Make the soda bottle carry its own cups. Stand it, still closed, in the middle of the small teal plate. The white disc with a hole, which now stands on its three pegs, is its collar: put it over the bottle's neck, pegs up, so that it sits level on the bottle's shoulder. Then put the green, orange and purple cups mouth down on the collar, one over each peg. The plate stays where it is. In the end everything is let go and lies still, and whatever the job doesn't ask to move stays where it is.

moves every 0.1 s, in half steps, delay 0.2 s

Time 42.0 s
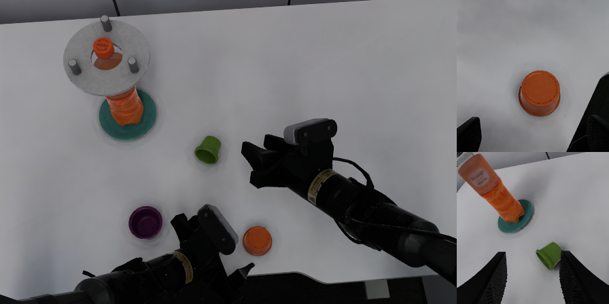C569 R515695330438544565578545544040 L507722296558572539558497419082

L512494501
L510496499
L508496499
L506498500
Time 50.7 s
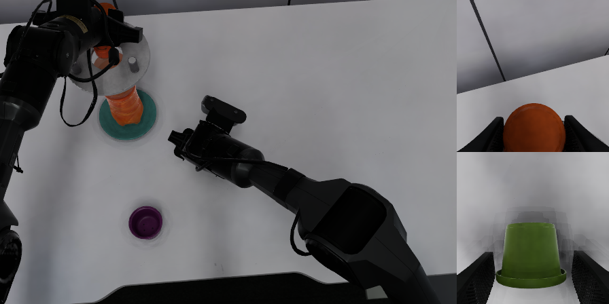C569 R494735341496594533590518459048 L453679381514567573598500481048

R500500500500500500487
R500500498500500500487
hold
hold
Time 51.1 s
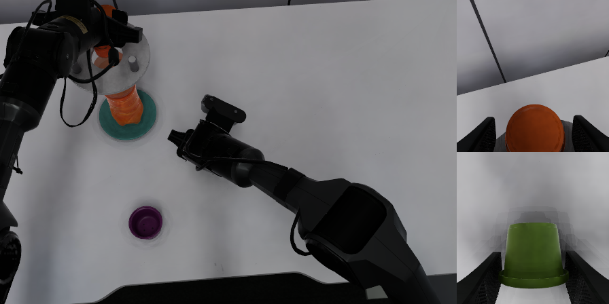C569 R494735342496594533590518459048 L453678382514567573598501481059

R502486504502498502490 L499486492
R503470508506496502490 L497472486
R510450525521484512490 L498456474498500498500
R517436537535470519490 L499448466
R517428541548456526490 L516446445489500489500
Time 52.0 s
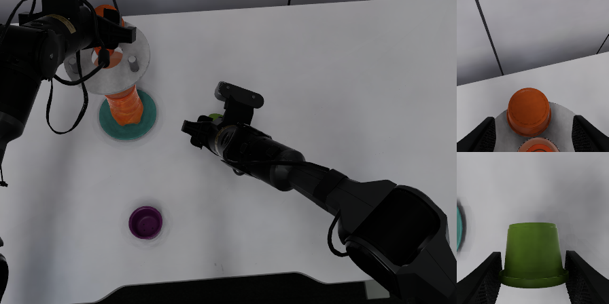C569 R497723349472581552591540488048 L454668372516569570598495483059

R476414468551434536490 L592532395457498461500
R473410454549436536490 L588538392455498464506
R472408444549436538490 L586536392454498466506
R477406434547438540490 L578530392454498470500
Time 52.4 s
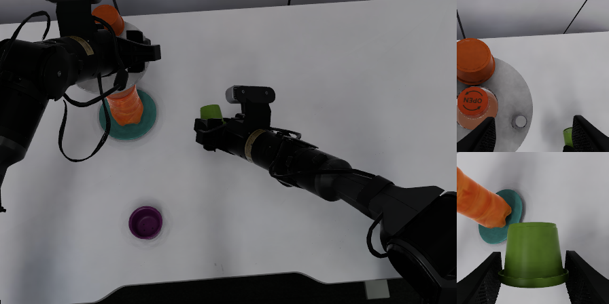C569 R495711347439557555578554531048 L468668356529576558596473489060

R479404428547438540490 L572526391456498473500
R487412429541446537490 L560518400460498477500
R493420431537452535490 L551514410465500481500
R500436442528464528490 L540508427471502486500
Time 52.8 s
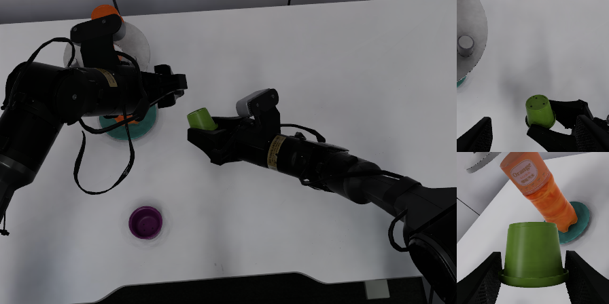C569 R491696337411526537545556570048 L480672338541582540589455501064

R506448452522472524490 L531506438477502490500
R504468468513484513490 L521504459484502493500
R503480482508492507490 L514504473490502497500
R503490492504496502490 L509504485494504498500
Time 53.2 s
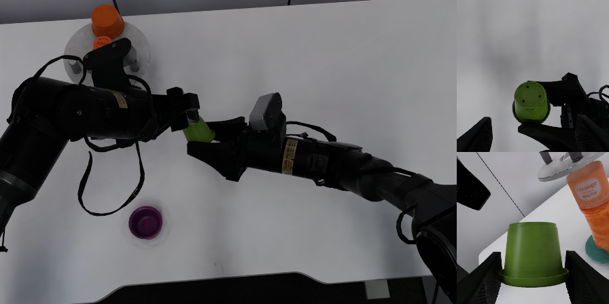C569 R491688330403510524526552581048 L484673330545583532587451507064

R502492494 L509504487494504500500
R502492496 L507504486494504500500
R502490496 L507504488494504500500
R502492498 L507502490
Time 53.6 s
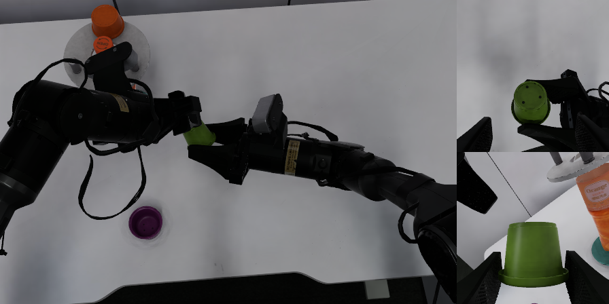C569 R491688329403509521523551583048 L485673328546584530586450508064

R502496498 L504502494
L504500498
hold
hold
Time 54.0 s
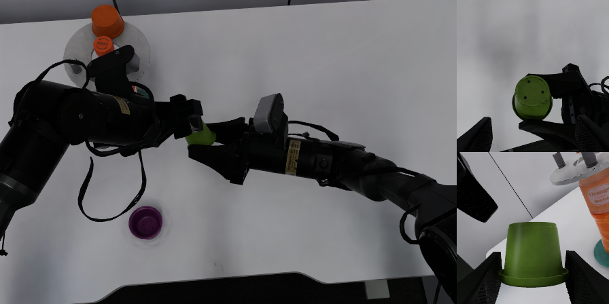C569 R491687329403508521522551583048 L486673327546584528586450508064

hold
hold
hold
hold
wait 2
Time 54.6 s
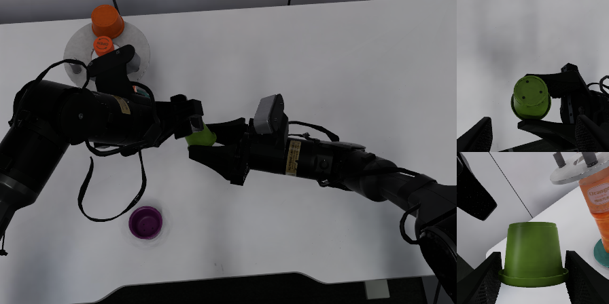C569 R491687328403508521522550583048 L486673327546584528586450508064

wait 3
L509522509
L521544516502500502500
L530560522
L532568523
L523556520
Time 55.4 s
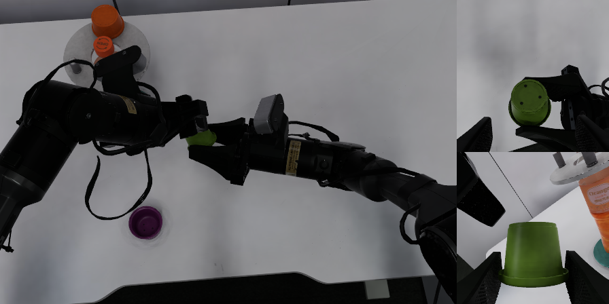C569 R491687329403508521522550583048 L488676328547584528586450507064

L515542515
L505524510502500502461
L502512506502500502461
L498508502500500502475
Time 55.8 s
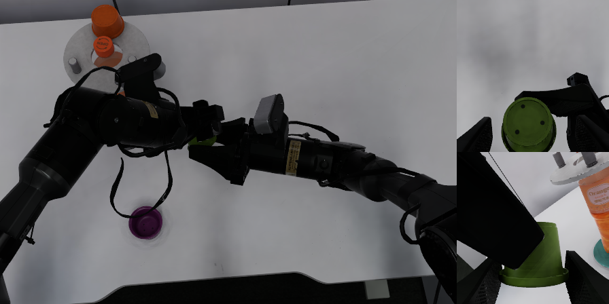C569 R491687329403508521522551583048 L492684331546584528586450507058

L500504500500500500488
L500504500500500500488
L500504500500500500488
R498500500500500500519 L500504500
R498500500500500500519 L500504500
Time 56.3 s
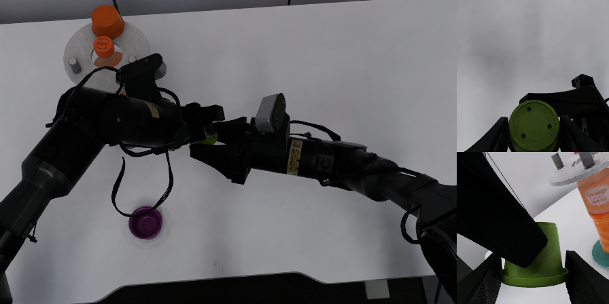C569 R491686329403508522523550583048 L492685331546585528587451507038

R498500500500500500514
hold
hold
hold
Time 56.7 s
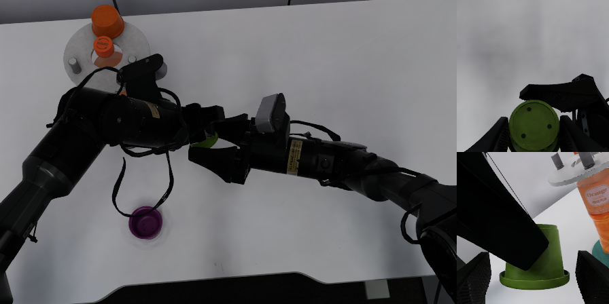C569 R491686329403508522523550583066 L492685331546585528587451507038

hold
R524500496
R549498490
R568514481497512492500 L496496500505504512490
R576530478493522481500 L490492501510508527490
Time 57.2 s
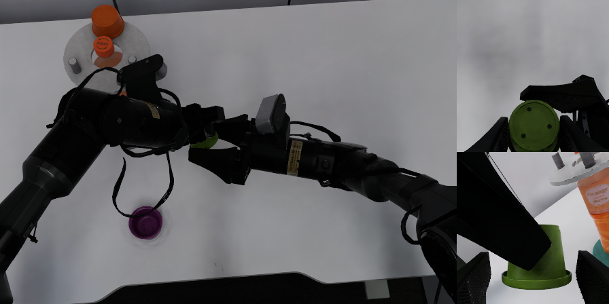C569 R494686328403508522523551583066 L492685331546585528587451507038

R523570482495526460508 L458482505518506548490
R474604494497530440508 L425472510527502562490
R430618501498526426512 L392456522535488567490
R410614499500522422508 L371436530541478565490
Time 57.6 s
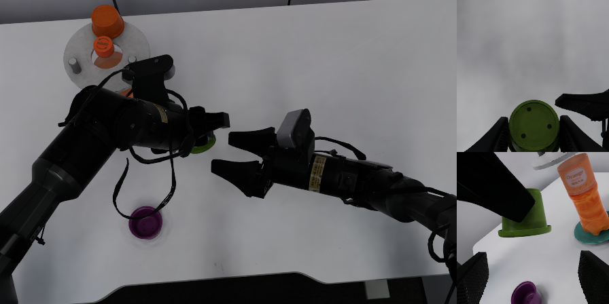C569 R499694325409524533541547578073 L488685331530590532595469499038

R404596493498516424511 L370414550548464556490
R407584481495514427507 L373406565551456548490
R419568458489512429506 L407410591550450530490
R430556439485510431500 L437416612551446516490
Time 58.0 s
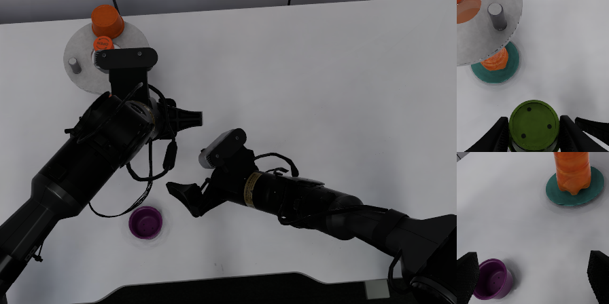C569 R482710323430559540562525574087 L469676338494584554600501509038

R454542422481508436500 L474446610540452503490
R472532414478506442500 L490474602530460496490
R491522427481504454500 L495498570520472496490
R503514440483502463500 L491510545514480497490
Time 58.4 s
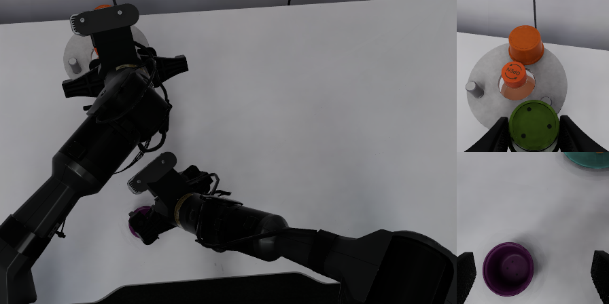C569 R472716313452580537570509571090 L465667354477571567595502530038

R507510466490502477500 L486504523510486499490
R509506487495502486500 L487492517508492501490
R506506500498502494500 L487484511506494500490
R504504504 L487482509506496500490
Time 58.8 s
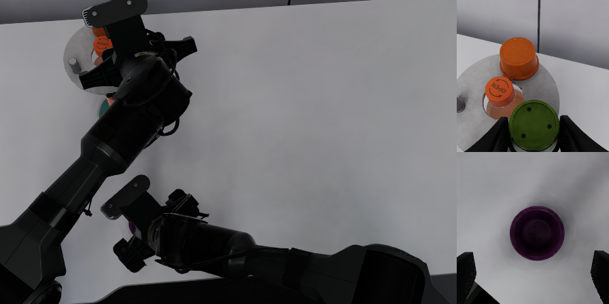C569 R471717302468590530572502570090 L466671360473568568593499538038

R504502504 L485482507506496500490
R504502504 L485484507506496500490
R504502504 L488484505506496500490
R502502504 L492486503
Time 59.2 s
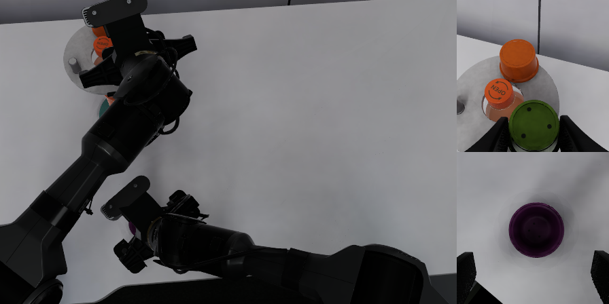C569 R471718302469590530572502570090 L466671361472567569592499538038

L496490502
L498494500
L500496500
L500496498
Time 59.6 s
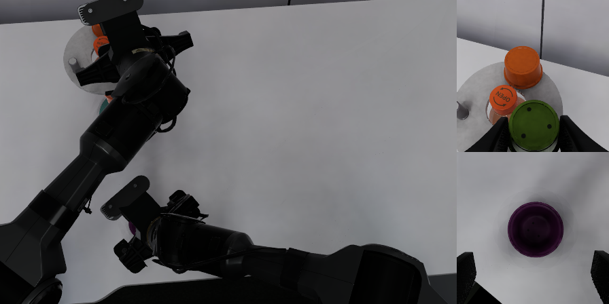C569 R471718302470590530572501569090 L464670361471566569592499540038

L500496498
hold
hold
hold
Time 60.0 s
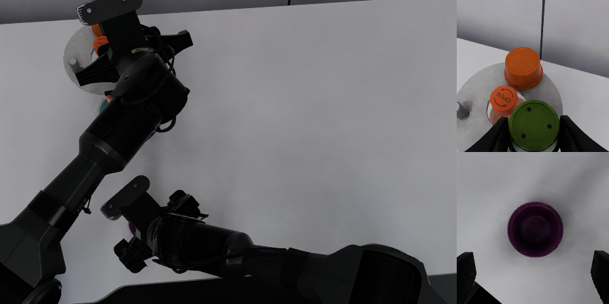C569 R471718302470590530572501569090 L464669361471565570592498540038

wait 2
R494518506 L502522498500500504490
R487536513 L504544496504500506490
R480558521 L504554496504500506490
R472566524 L508554497
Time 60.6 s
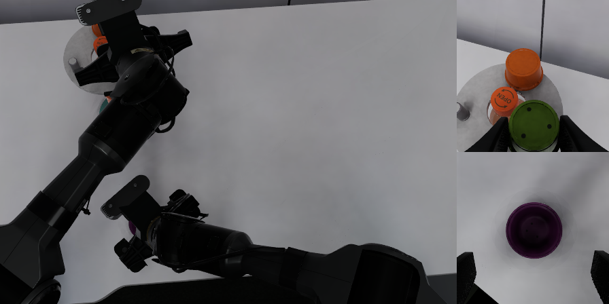C569 R471720303471591530572500569090 L463671361470564570591499540038

R472558522500500504489 L510540497
R475546518502500504489 L508530497
R479530512502500504490 L506520496
R481520511 L506514496
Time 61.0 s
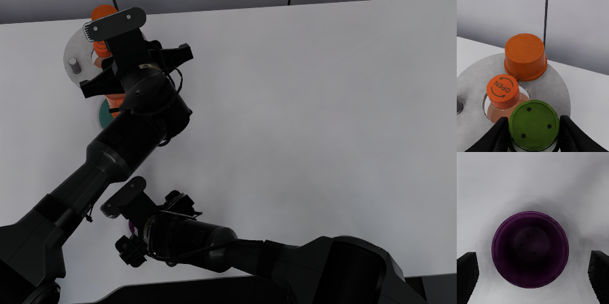C569 R469731307472591530572499570080 L464677361469563571591499541038

R485508507500500506494 L506510496
R490500503 L506510496
R492496501 L504508496
R492496499 L502506498
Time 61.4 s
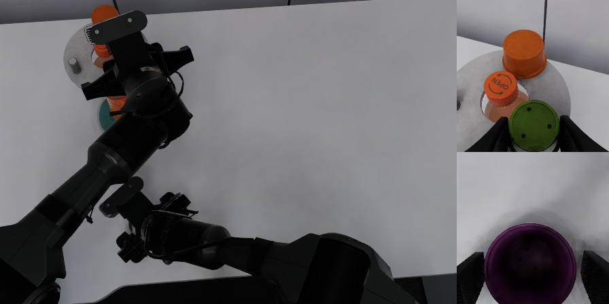C569 R467734308472591530571499570073 L464678361469563572591499540038

R492496497 L502506498
R492496497
R494498498500500504474 L500504500498500500515
R496498498500502502474 L500502500498500500515
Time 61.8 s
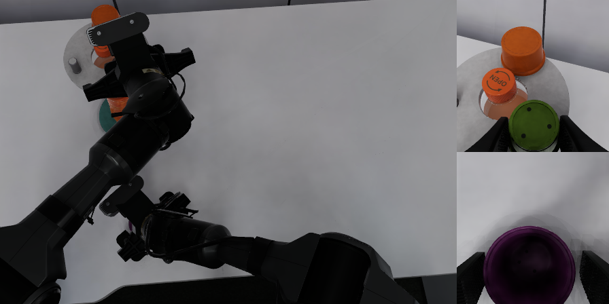C569 R467734308471591530572500570072 L464678361469563571592499540038

R498500498500502500487 L500502500500500500511
R500500498500500500488
R500500498500500500488
R500500498500500500488
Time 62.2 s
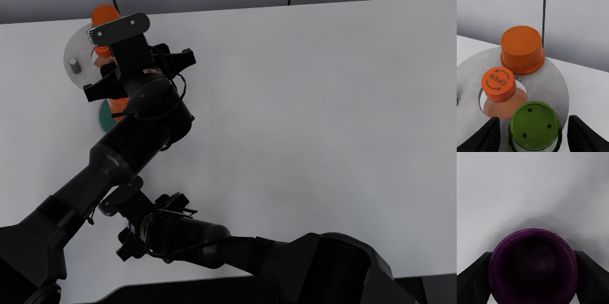C569 R466734308470590530572501570059 L464678361469563571592500540052

hold
R502484502500502502490 L503484490
R504466506500504506490 L505464482
R514438527500514528490 L512454469493498487500
R527416546500522548490 L515446461488496473500
R543402561499530568490 L518458451480494446500
R549394564500534578490 L522476444473492430500
